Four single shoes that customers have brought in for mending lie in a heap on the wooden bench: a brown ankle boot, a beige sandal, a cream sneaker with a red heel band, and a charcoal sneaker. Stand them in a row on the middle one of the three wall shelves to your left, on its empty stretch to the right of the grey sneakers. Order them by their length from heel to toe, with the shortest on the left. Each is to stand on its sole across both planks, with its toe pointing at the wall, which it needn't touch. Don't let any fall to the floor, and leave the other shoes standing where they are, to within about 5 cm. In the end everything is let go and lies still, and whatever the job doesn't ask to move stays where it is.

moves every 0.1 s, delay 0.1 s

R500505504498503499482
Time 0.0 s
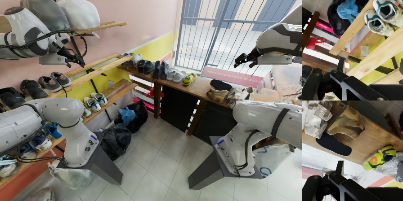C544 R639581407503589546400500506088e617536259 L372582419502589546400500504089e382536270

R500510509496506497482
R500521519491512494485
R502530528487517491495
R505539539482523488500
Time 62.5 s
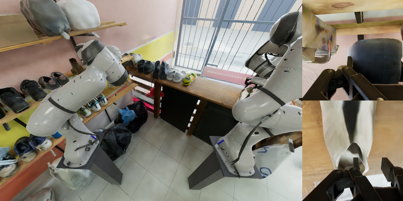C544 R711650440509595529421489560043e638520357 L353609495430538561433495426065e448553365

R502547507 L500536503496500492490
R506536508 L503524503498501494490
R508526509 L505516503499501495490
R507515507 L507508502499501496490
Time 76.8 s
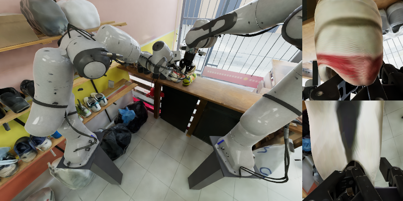C544 R561611442486599500551507414038e614511336 L550607455548569554441480578014e439533349

R502483500 L497499498
R504462500 L498500498
R507442500 L499501498
R523427497 L500502498
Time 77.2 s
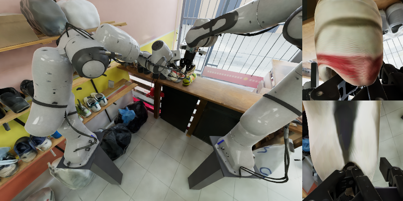C544 R561607442486599500551507414038e615510334 L549606455548570554441481578014e438532348

R538422494 L501502498
R560440487500500501540 L493501504501496500490
R575460481500499501540 L485500509501493500490
R578478479500498501540 L466497520502485499490
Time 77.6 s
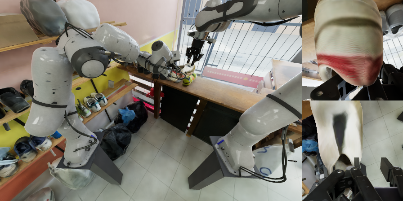C544 R573588441487599500549507413045e620509327 L548607455547570554440481577014e438532348

R575489476500497500539 L452495528503478499490
R558494477501496500530 L437493537504472498490e516508463
R542495480501496501521 L429493542505468498490
R523496485501496501512 L425493544506465498490
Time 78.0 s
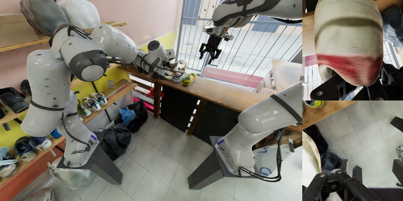C544 R596585436487599500549507413085e626509318 L530605465534568565422482560014e439532340

R510496489501496501500 L424492545506463498490
R503497493501496500500 L425489546507463498490
R501497495501497500500 L426487547508462498490
R501497496501497500500 L426485548508462499490
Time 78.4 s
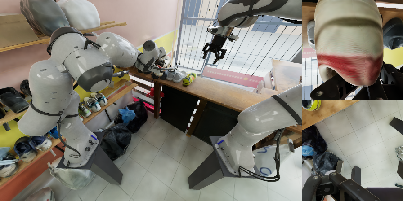C544 R599585434486599500549507413088e627509315 L508606475514567573407484533014e444535334

R500496496501497500500 L426483548509462500490
R500496497 L427481548509462500490
R500497497 L429480549509462500490
R500498497 L429480551509462501490
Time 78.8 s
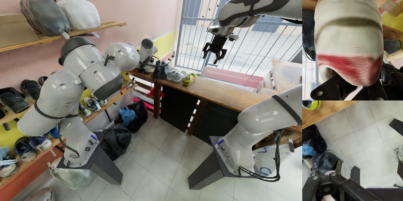C544 R599584433486599501551508414088e628509314 L479604489485566574401486492014e451545335

L428480552509462501490
L428480552509463502490
L428481551509463502490
L429482551509465503490
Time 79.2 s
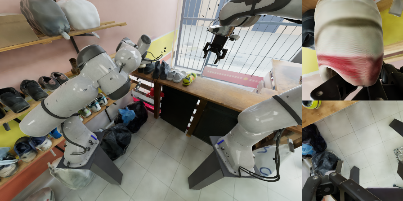C544 R599584433486599501551508415088e628509314 L458602501463565567409489460014e454552343

L430484550508466503490
L430487551507470504490
L431489551506472504490
L431492552506477504490
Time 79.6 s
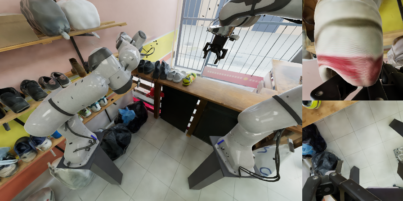C544 R599584433486599501552508415088e628509314 L433600514445564554426493433014e453559361

L432496553505480504490e469538572
L434502553504485504490e464536569
L435506554502489504490
L442509551502493505490
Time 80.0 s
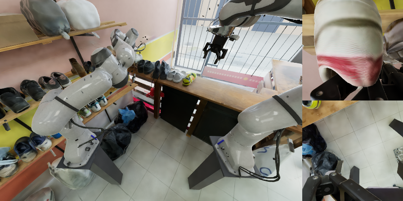C544 R599584433486599501552508415088e628509314 L406599530435562544441496419014e443566381

L448511547501496504490
L463509538500497504490
L475507531500499504490
L491503520500500504490
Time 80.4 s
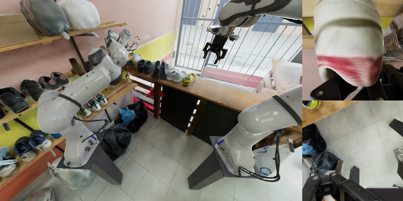C544 R599584433486599501552508415088e628509314 L390602541433561542444496417013e433570393

L502502511499500504490
L509501505499500503490
L510501502499499503490
L508502501499499503490
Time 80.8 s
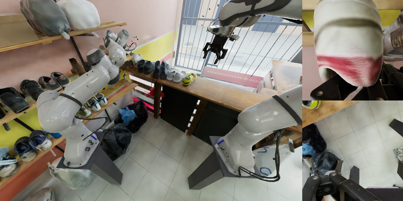C544 R599584433486599501552508415088e628509314 L387602545433561543444496417013e428572397

L505502501499499503490
L503501502500499503490
L500499502501499503490
L499497502
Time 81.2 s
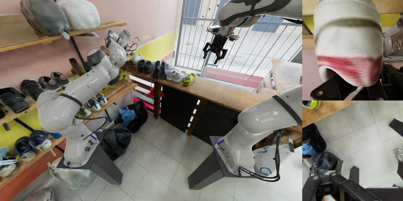C544 R599584433486599500552507415088e628509314 L389603545432561542444494417013e428573397

L498497501
L499497500
L500498499
hold
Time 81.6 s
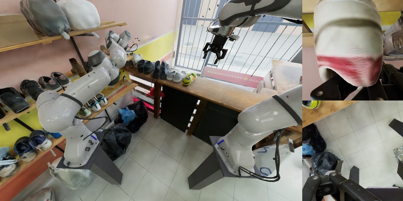C544 R599584433486599500552507415088e628509314 L389603545431559542444494417013e428575398

hold
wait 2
L499506500497501497490
L498511500495503494490
L497519502492505490490
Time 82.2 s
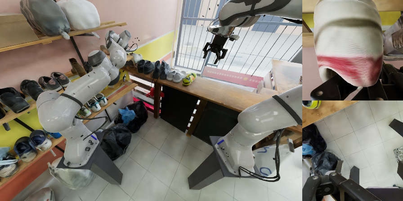C544 R599584433486599501552508415088e628509314 L389603545431560542445494417013e427574398

L496526504489508487490
L498525504490507488490
L501519504493507490490
L505514503495505493490
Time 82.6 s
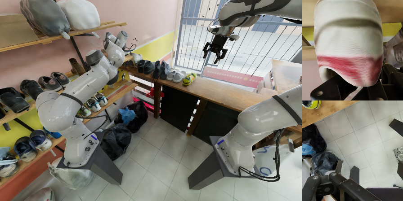C544 R599584433486599501551508415088e628509314 L386611546437567539442493419013e425574400

L509512502497505495490
L510507502498505496490
L508504502498505496490
L507501502499504497531
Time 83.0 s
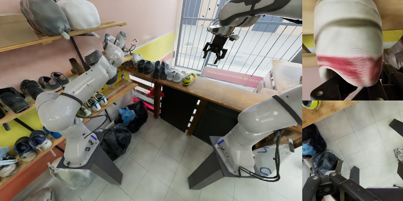C544 R599584433486599501551508415088e628509314 L386614546440570538441493419013e423574401

L506500502499504497531
L506500502499504497530
L506501502499504497520
L505504501498504497512
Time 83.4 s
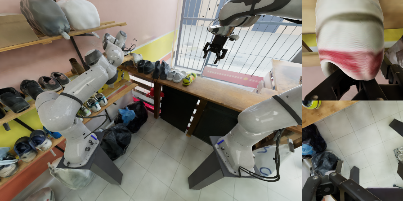C544 R599584433486599501551508415088e628509314 L387613546440570539440494420036e423574401

L503507500498502498500
L502507499
L501506499
L500505499
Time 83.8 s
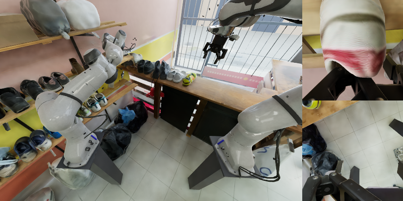C544 R599584433486599501551508415088e628509314 L388613546443572540438495422044e423573401

L499504498
L499504498
L499504498
L499504498
L502495496
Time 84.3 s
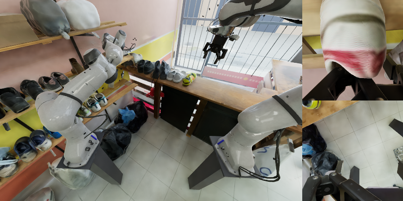C544 R599584433486599500551507415088e628509314 L388613546443572540438494422044e423573401

L506486494
L518470486
L531454477
L545437467
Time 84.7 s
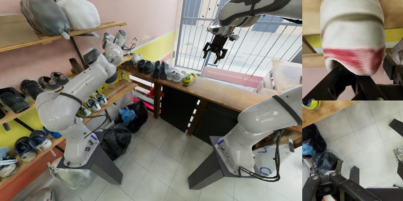C544 R599584433486599500551507415088e628509314 L390610546443572540437494422044e425570398

L552426458
L549430445499498500540
L544440435500497500540
L535461428500497500540
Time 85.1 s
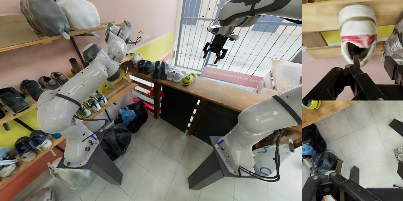C544 R599584433486599500551507415088e628509314 L406594536444572541436494424052e432563390

L527478423499496500532
L516488433500496499523e540485437
L507491446501496499514e530491448
L497489467502497499505
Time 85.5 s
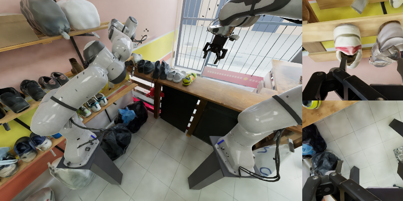C544 R599584433486599500551507415088e628509314 L419589517443572539436491424086e444556373

L493487483503497499500
L491485495504498499500
L492483501504499498500
L495482502504499498500
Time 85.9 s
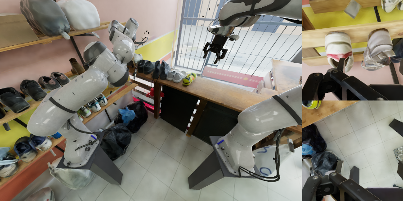C544 R599584433486599500551507415088e628509314 L418591510442573537438490422088e448555366

L497481502504499498500
L499483502504499499500
L501490501
L502496500
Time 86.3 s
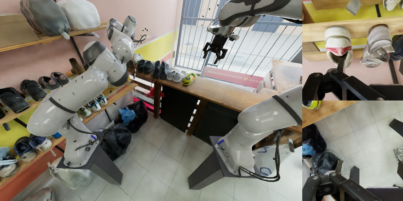C544 R599584433486599500551507415088e628509314 L417586511443572539438494422088e448554366

hold
hold
L498501501
L498501501
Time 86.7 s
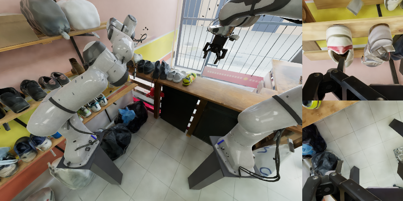C544 R599584433486599500551507415088e628509314 L418586510443572539438494422088e448554365

L498501501
hold
hold
hold
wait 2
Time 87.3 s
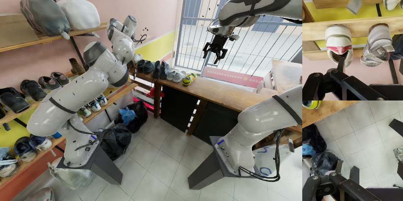C544 R599584433486599500551507415088e628509314 L417586510443572539438493422088e448555365

hold
hold
hold
hold
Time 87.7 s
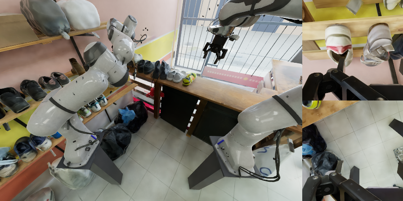C544 R599584433486599500551507415088e628509314 L417586510443572539438493422088e449555365

hold
hold
hold
hold
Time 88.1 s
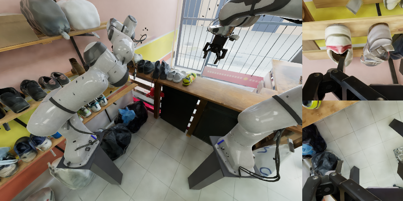C544 R599584433486599500551507415088e628509314 L417586510443572539438494422088e448555365

hold
hold
hold
hold
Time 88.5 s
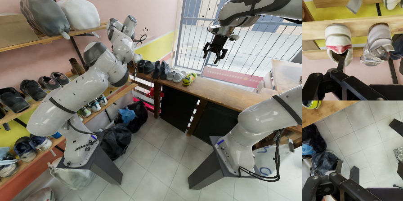C544 R599584433486599500551507415088e628509314 L417586511443572539438494421088e448555365

done
